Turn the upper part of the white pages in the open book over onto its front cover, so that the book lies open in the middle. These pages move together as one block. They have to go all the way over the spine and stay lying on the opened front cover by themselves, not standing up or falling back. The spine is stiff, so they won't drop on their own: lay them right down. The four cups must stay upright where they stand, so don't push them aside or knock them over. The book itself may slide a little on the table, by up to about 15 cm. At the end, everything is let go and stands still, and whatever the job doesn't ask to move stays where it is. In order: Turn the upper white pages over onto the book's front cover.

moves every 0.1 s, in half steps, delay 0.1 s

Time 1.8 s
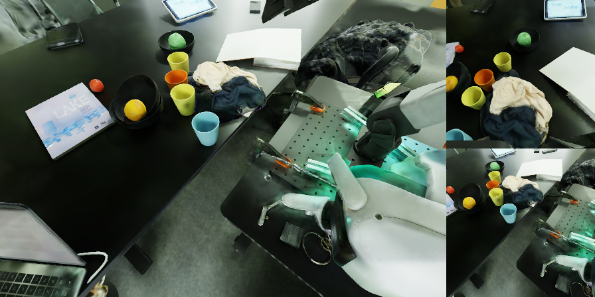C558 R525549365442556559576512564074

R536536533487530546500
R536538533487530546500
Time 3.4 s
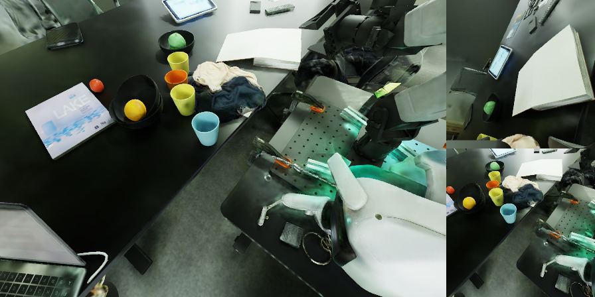C558 R555573392466529590559581496074

R548546536493540546500
R549548534493542546500
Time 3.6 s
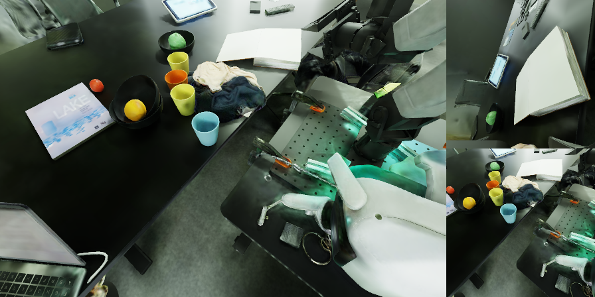C558 R558576395471528592549586489074

R547542532496542543500
R538530521499534533500
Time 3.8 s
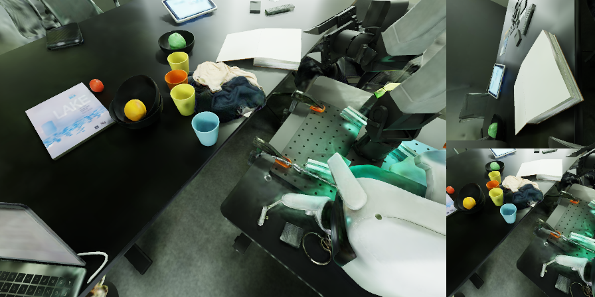C558 R561580398477528593539590483074

R535524516498530529500
R532522513499526527500
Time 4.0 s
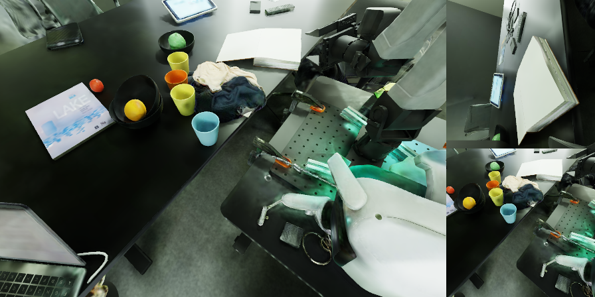C558 R563582401482526595531593480074

R532532511495524524500
R529536508492522521500
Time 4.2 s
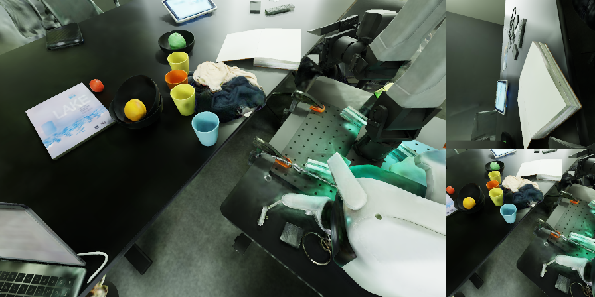C558 R565583402485525596525595479074

R525528507493520517500
R523522508495520519500
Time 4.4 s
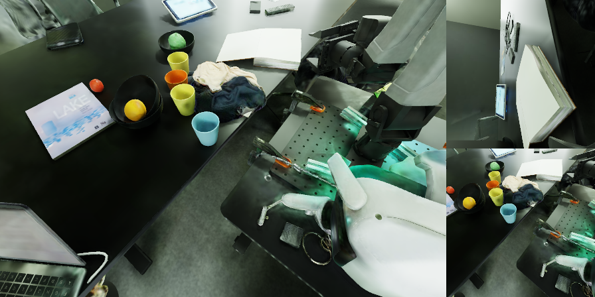C558 R566585403488526596520595477074

R521524508494522521500
R521528508492522523500
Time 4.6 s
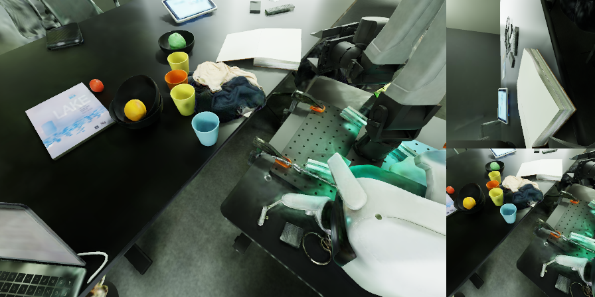C558 R567586404491525596515596476074

R519528507492524523500
R515524506493518517500
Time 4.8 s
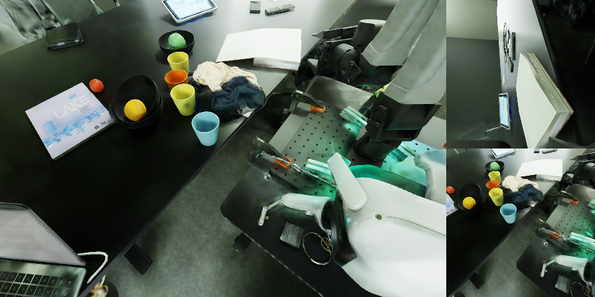C558 R569587405495526596509596474074

R510520503494512513500
R503518497494508507500
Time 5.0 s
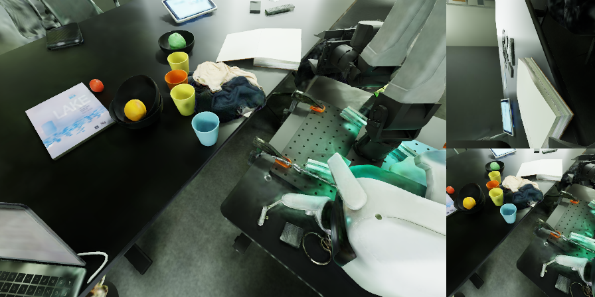C558 R570587406498526596504596474074

R501518496495504505500
R499520496493504504500
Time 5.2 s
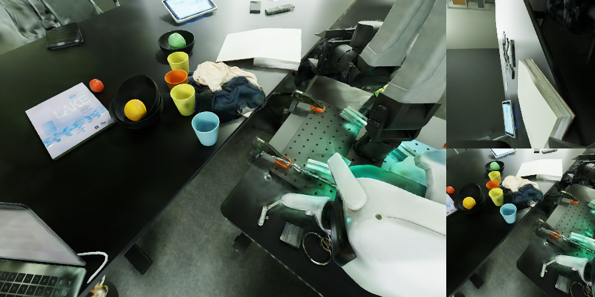C558 R571587406499526597503597474074

R498520493493502502500
R498520493493502502500
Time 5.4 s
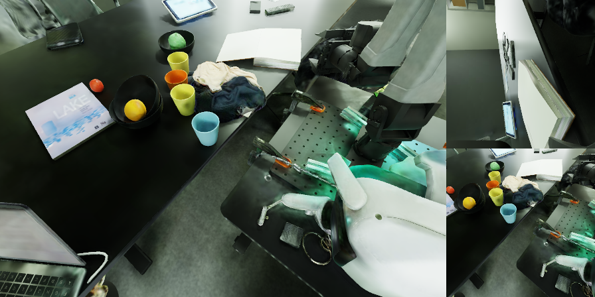C558 R571587406500526597502597474074

R498518493494500500500
R499512496
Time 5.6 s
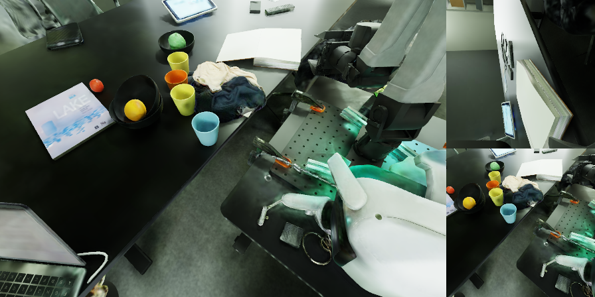C558 R571588406500527596501596473074

R499508496
R499506496
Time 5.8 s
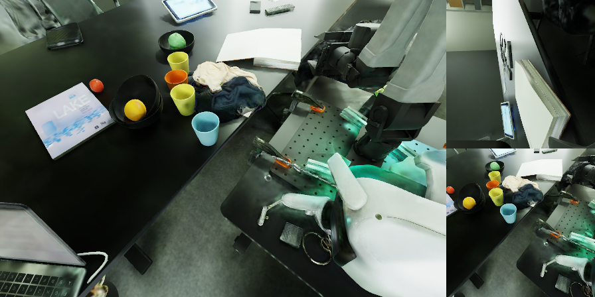C558 R571589406500528596501596472074

R499506496
R499506496
R499506496
R499506496
R499506496
R499506496
R499506496
R499504498
hold
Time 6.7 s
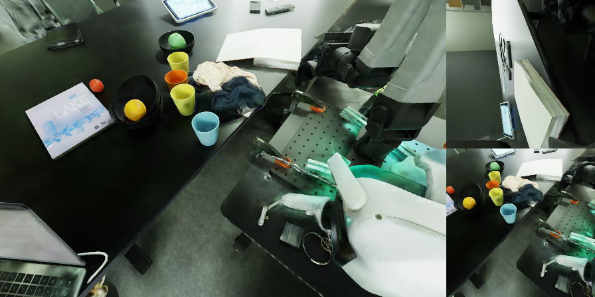C558 R571589406500528596501596472074

hold
R510500525500502500500
R518496553
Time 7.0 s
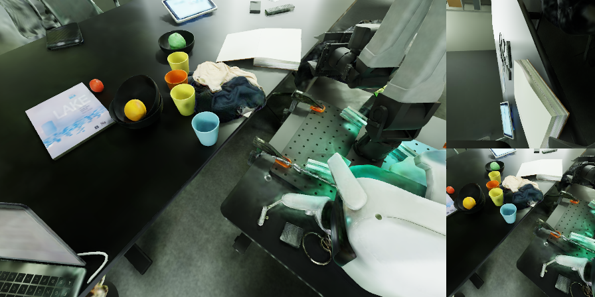C558 R571589405500528596501596472074

R523500581500504500500
R527502597502506501500
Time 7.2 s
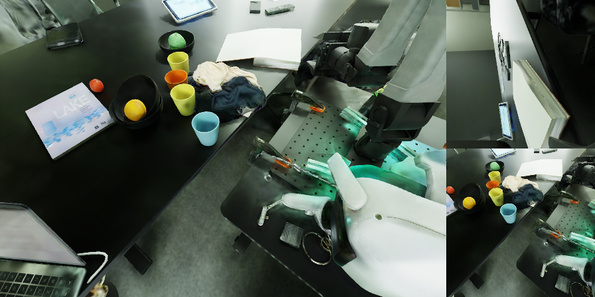C558 R571589409500529596501596471074

R527510576498506499500
R522534554496506501500
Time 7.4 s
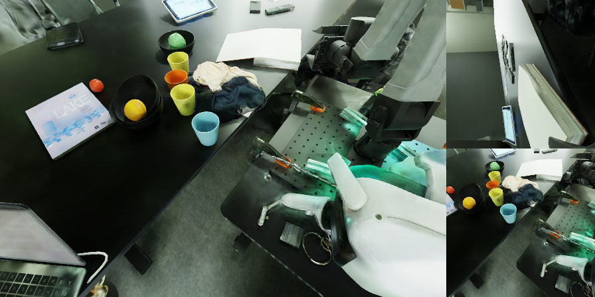C558 R572589417501527596501596473074

R518542538496506501500
R517544536
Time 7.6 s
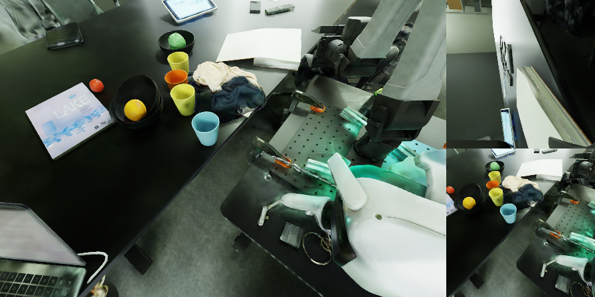C558 R572592420502529596501596471074

R517516530504504501500
R515496527510506501500
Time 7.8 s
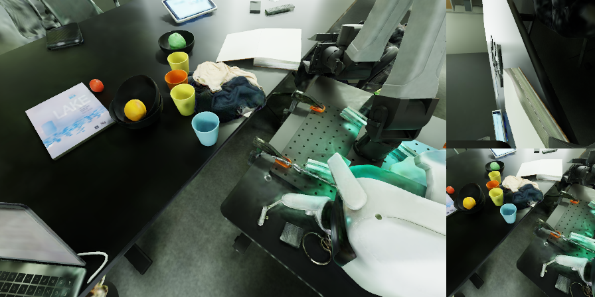C558 R572599421502534594501594466074

R513488527513506499500
R514492525513506499500
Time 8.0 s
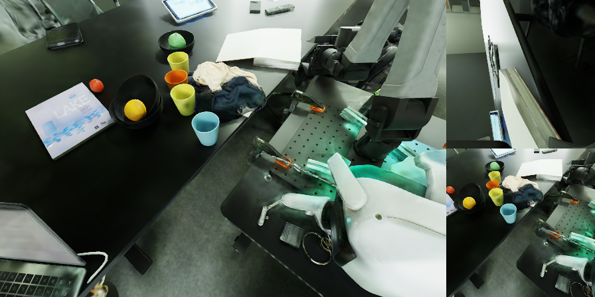C558 R573601421502534594501594466074

R512492524513506499500
R514486525515504500500
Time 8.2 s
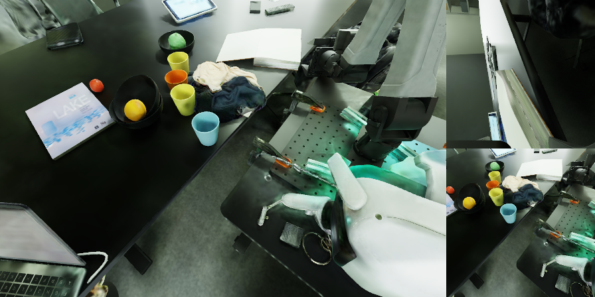C558 R573603421502535594501594465074

R512484524516504500500
R513482522516504500500
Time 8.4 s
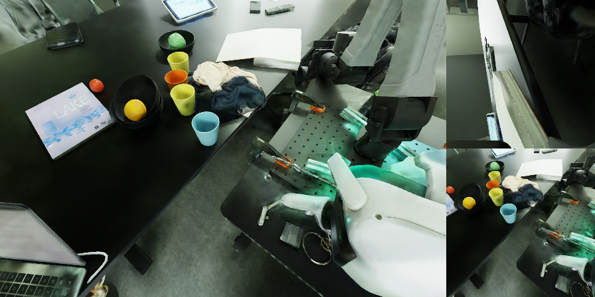C558 R573604421503535594501594465074

R511484522516504500500
R513478522515504500500
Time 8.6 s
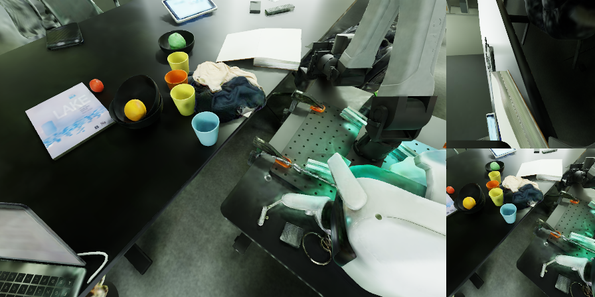C558 R573606421503535594501594465074

R513474522515504500500
R513468522515504500500
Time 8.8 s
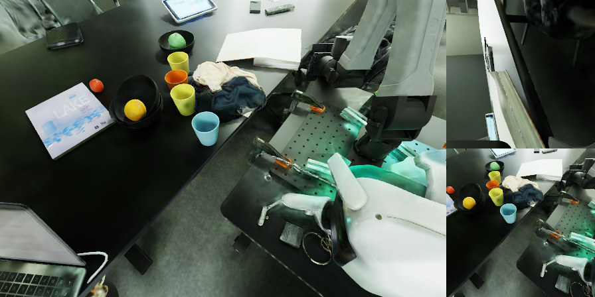C558 R573607421503535594501594465074

R513468522515504500500
R513470522515504500500
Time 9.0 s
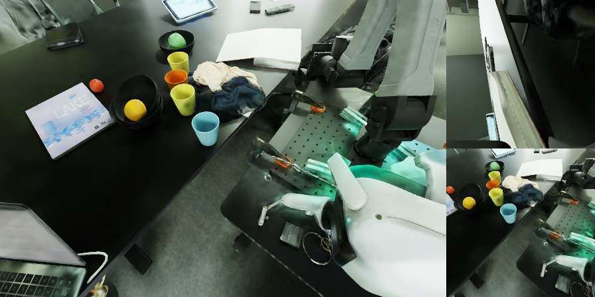C558 R573607421503535594501594465074

R513470522515504500500
R509474519512504501500
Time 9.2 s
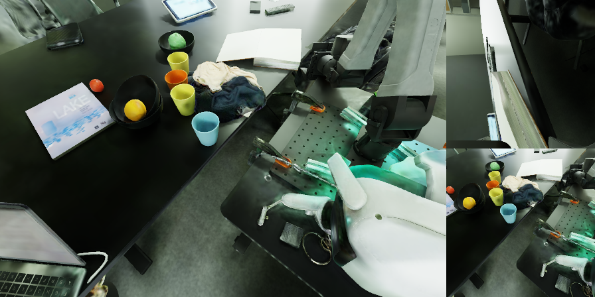C558 R573605422503533594501594467074

R507484510508502500500
R505496504
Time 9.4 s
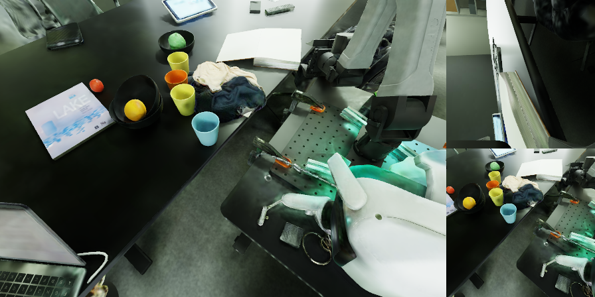C558 R573603424503529596501596471074

R504502499
R504504499
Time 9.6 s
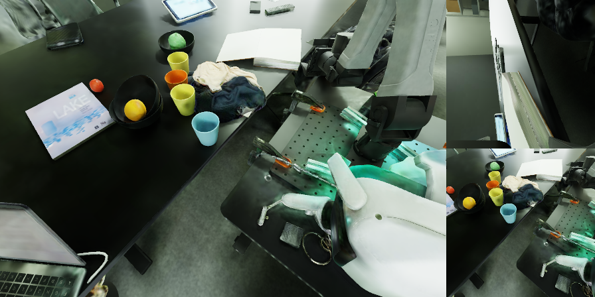C558 R573603424504528596501596472074

R504502501
hold
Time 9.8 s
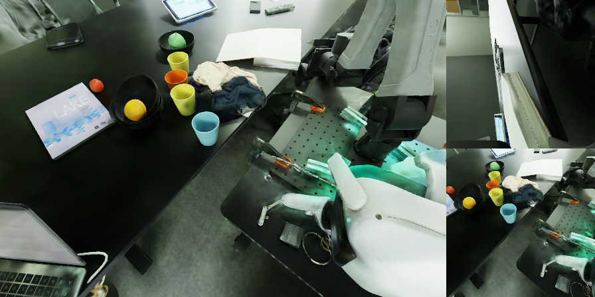C558 R574603424504528596501596472074

hold
hold
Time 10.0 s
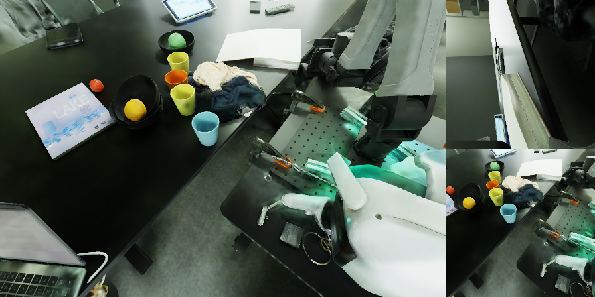C558 R574603424504528596500596472074

hold
R478502498498496501500
R458502494498490501500
R441502494498486499500
R430502491498482499500
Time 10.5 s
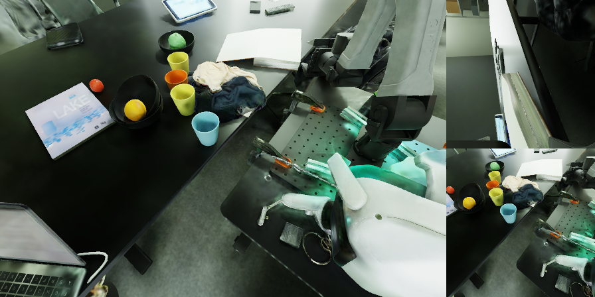C558 R573603424503528596500596472074

R434502492498484499500
R444502491498486499500
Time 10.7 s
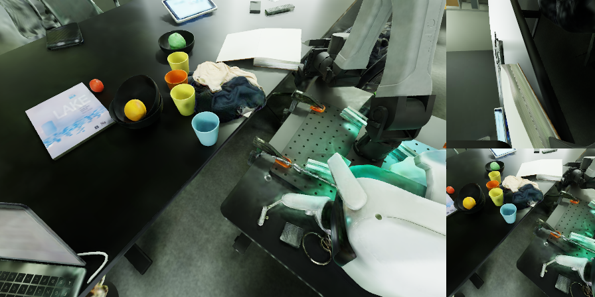C558 R569603424501528596501596472074

R450498494498486499500
R451492497498486501500
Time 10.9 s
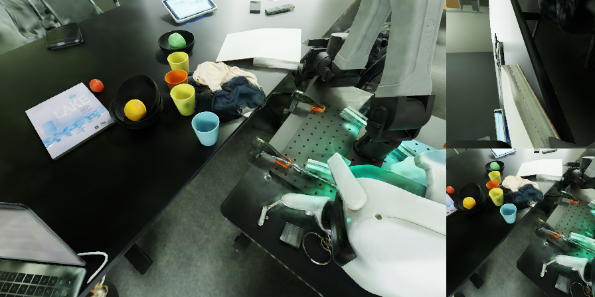C558 R569603424502528596502596472074

R456482500498484499500
R460470501499484498500
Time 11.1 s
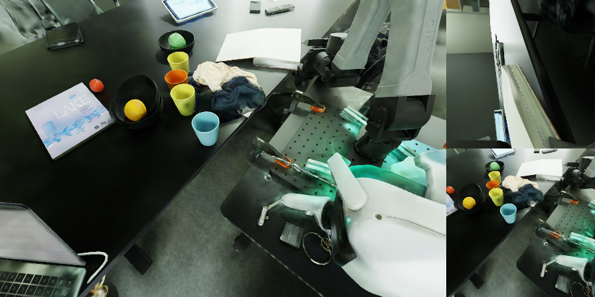C558 R569603424502528596502596472074

R466448503500486494489
R473428501503486490489
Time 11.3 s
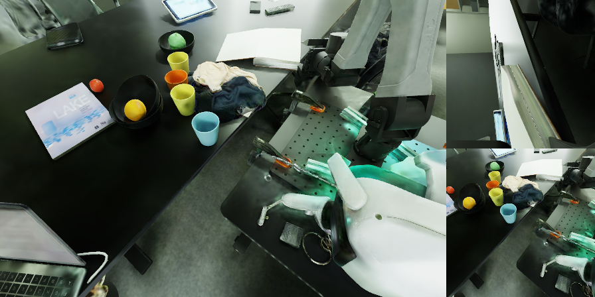C558 R568603424502529596502596471070

R477400502508490486490
R479368502519492483500
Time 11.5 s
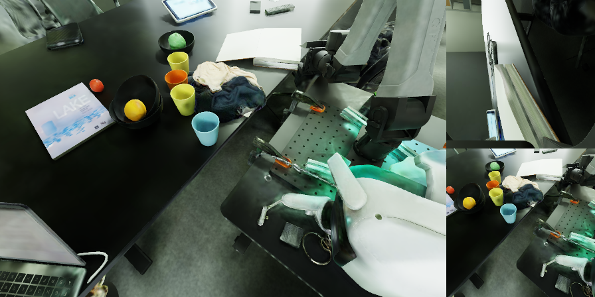C558 R568602424502534594505594466060

R479360502522494479488
R478352506527496476500
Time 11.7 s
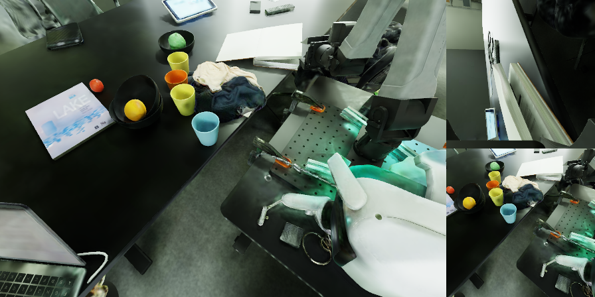C558 R568597423502534594509593465054

R476360506528500475489
R476356510532504474500
